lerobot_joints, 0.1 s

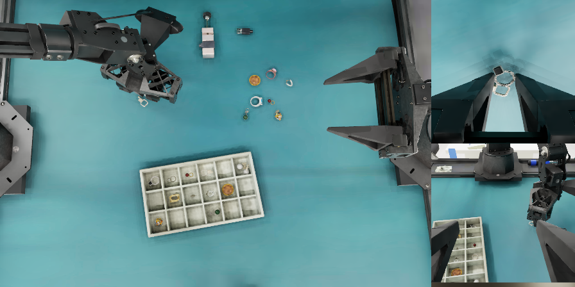R joints -2 -54 71 -1 -12 1, 4 -181 273, 1 100 -9, 100 -1 0, 64. L joints 20 16 25 0 52 -48, 117 131 21, -2 4 -100, -37 -93 -3, 17. Camera -152 -8 794, 20 0 -98, -2 -100 0
{"right_j1.pos": -2.1, "right_j2.pos": -54.2, "right_j3.pos": 70.8, "right_j4.pos": -1.3, "right_j5.pos": -11.7, "right_j6.pos": 1.2, "right_grip.pos": 100, "left_j1.pos": 19.7, "left_j2.pos": 15.7, "left_j3.pos": 25.1, "left_j4.pos": -0.3, "left_j5.pos": 52.1, "left_j6.pos": -48.4, "left_grip.pos": 27}

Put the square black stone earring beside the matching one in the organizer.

{"right_j1.pos": -2.1, "right_j2.pos": -54.2, "right_j3.pos": 70.7, "right_j4.pos": -1.3, "right_j5.pos": -11.7, "right_j6.pos": 1.2, "right_grip.pos": 100, "left_j1.pos": 19.2, "left_j2.pos": 12.2, "left_j3.pos": 23.2, "left_j4.pos": -0.2, "left_j5.pos": 55.8, "left_j6.pos": -45.7, "left_grip.pos": 3}
